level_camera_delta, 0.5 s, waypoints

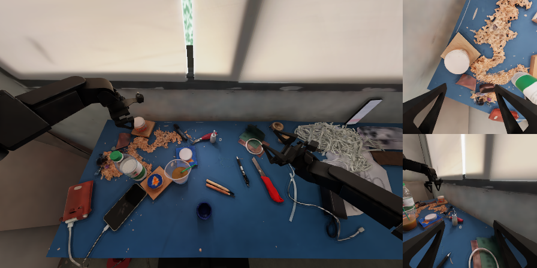R 275 435 234, -71 -8 70, 70 0 72, 87. L -324 472 347, 2 100 1, 51 -1 -86, 87. Base. Camera 614, 1 86 51, 100 -1 0

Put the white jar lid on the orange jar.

R500500500501500501501 L496494499501499499501
